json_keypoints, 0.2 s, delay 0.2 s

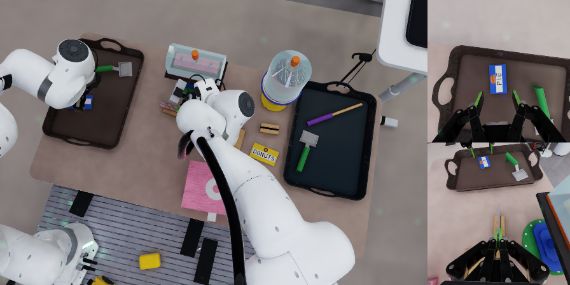R 541 125 50, 7 64 -77, 99 -11 0, 4. L 507 471 63, -6 34 -94, 98 18 0, 73. Camera 232 -73 1048, 21 5 -98, 22 -98 0
{"right": {"points": [532.6, 47.7, 142.2, 528.5, 125.9, 50.4, 552.8, 123.2, 50.3]}, "left": {"points": [514.4, 430.6, 175.4, 552.9, 479.6, 62.8, 461.3, 462.7, 62.7]}}

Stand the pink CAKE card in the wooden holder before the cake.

{"right": {"points": [533.9, 48.3, 136.3, 532.0, 126.3, 44.6, 551.9, 124.1, 44.5]}, "left": {"points": [514.6, 430.5, 175.6, 552.9, 479.6, 63.0, 461.4, 462.7, 62.9]}}
